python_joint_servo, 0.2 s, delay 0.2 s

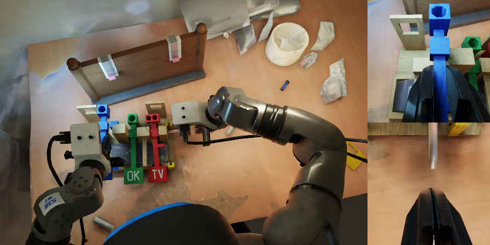R joints -53 -56 47 -9 24 57 48, 272 -133 40, 9 32 -94, 94 -35 -3, 0. L joints -39 40 -17 -27 -88 64 58, 321 78 109, 73 -26 -63, -34 -94 -1, 12. Camera 90 -14 687, 32 -14 -94, -40 -92 0
right.servo_j([-0.933, -0.971, 0.818, -0.150, 0.427, 0.994, 0.844])
right.gripper.move(0.000)
left.servo_j([-0.681, 0.704, -0.289, -0.472, -1.541, 1.123, 1.011])
left.gripper.move(0.012)

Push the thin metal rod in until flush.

left.servo_j([-0.663, 0.702, -0.301, -0.446, -1.490, 1.107, 0.953])
left.gripper.move(0.000)
